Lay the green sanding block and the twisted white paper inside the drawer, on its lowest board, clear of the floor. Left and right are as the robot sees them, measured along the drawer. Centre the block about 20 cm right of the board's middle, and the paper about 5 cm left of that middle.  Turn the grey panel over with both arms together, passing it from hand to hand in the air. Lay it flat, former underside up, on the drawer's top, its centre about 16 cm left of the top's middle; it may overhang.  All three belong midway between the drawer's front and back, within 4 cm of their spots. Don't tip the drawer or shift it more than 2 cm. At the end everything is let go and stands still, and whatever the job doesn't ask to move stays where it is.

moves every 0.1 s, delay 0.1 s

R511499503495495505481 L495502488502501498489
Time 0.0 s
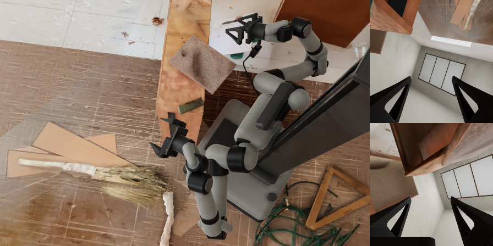C573 R543759428422539548439470426089e638803408 L473760324423539551459531414089e528803244

R523497506491490509481 L489504476504502497489
R530496509489491512490 L485510468507502495493
R527500507490492511500 L485514467507501495500
R520502504492493509500e494521490 L488515472505500495500e508519507
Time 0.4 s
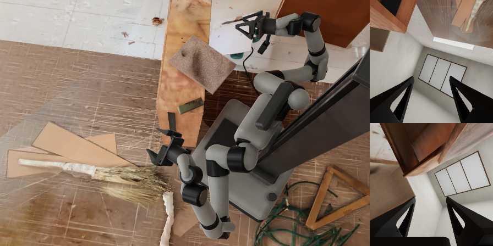C573 R550758430413534535453457423069e638808404 L469762316427539556458537418077e531807245

R519503504492494510500e492522490 L490517474505500495500e507519508
R520502503493494511500 L491520474505500495500
R520502502493494511500 L491519475506499495500
R516504502492494511500 L492525479505499493500
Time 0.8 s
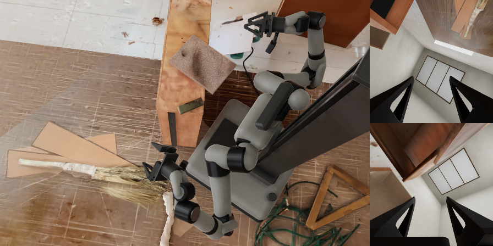C573 R557760431406526523466443425070e636816399 L465769306430541559460546421077e536814248

R514506501492493511500 L493530480505500492500
R513506502493494510500 L494529481505499493500
R509504501494493511500 L495530484505499493500
R505504499494492512500 L496533488506499492500
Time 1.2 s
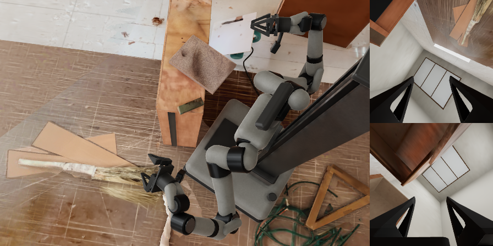C573 R562763432402515511481432429070e634822395 L463780298434543561465555424077e541819250

R504505500494494510500 L495533488505498492500
R500504501494494509500 L496533491505498492500
R495503499494492510500 L497535494505498491500
R493503499495492509500 L497534495505498491500
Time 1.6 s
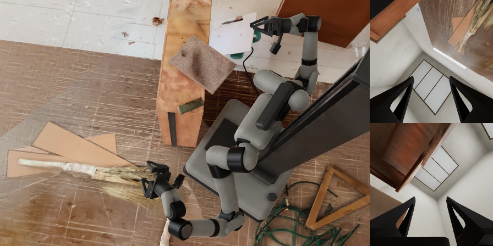C573 R562765431400502499499424435070e630827393 L461792295438546563473564428077e545824253

R489500496497491509500 L497534497504497491500
R484498495497490508500 L497536499504496491500
R483496495497490508500 L497534500504496491500
R481493494499490506500 L497533503504496491500
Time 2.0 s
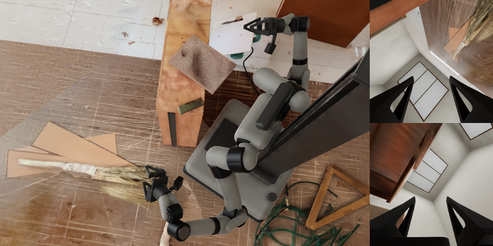C573 R557765430402490486517421442070e623831395 L460806293441550564485571431077e550829256

R478491493499489506500e486499516 L495535503504495490500
R479490492500489505500 L496534503503495490500
R478490492501489503500 L495533502503494490500
R475488490502489502500 L494535503502493489500e503513517
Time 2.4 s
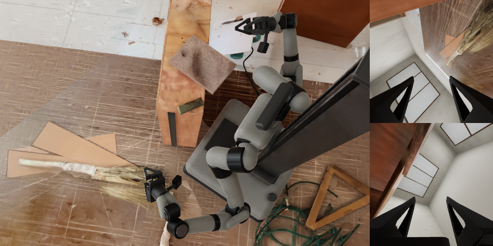C573 R549763427406482471532421447070e618831400 L458820294444554563499576435077e553832260

R479489491502490501500 L495531502501494491500e502512517
R478487489503490501500 L494526501501493492500
R473486486504488500500 L493527501500492491500
R470485483505487498500 L494533502500492489500
